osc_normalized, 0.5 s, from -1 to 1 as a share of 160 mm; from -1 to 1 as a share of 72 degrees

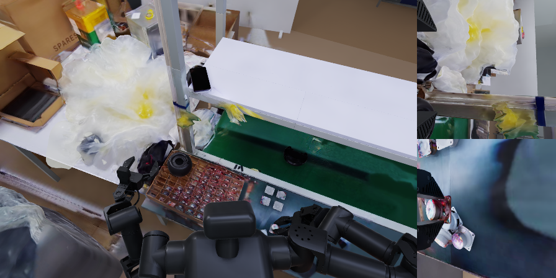R 169 -264 74, 12 53 -84, -88 44 16, 34. L 485 337 250, 93 -26 -26, -28 -96 -3, 108. Camera -156 47 1299, 57 -1 -82, -5 -100 -2

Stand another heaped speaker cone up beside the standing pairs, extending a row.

[0.039, -0.003, 0.015, -0.025, 0.039, -0.034, 0.62, 0.000, 0.000, 0.000, 0.000, 0.000, 0.000, -1.00]
